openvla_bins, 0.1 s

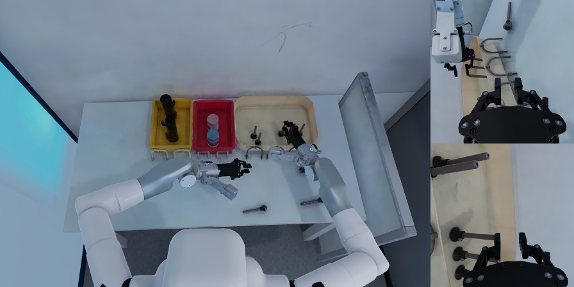R 293 -68 1290, -31 -66 69, 2 -72 -69, 26. L 123 97 1217, 90 -3 42, -24 78 57, 19. Camera 1262, 0 -43 -90

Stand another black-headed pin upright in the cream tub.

130 131 127 131 135 116 100 127 133 127 137 127 138 71
